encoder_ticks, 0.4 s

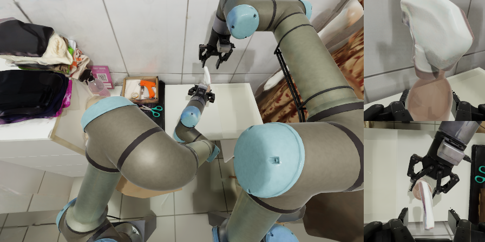R joints 89 -62 59 -88 -86 0, 693 -131 302, 0 7 -100, 0 100 7, 62. L joints 43 -49 106 -209 -70 170, 684 -131 138, 81 -38 -44, -42 -91 0, 60. Camera 145 51 806, 46 -6 -89, -6 -100 3
3060,1340,2723,1051,1064,2048,62,2540,1492,3252,-334,1247,3988,60

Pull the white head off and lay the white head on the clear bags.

3060,1340,2723,1051,1064,2048,62,2539,1498,3252,-341,1247,3987,21
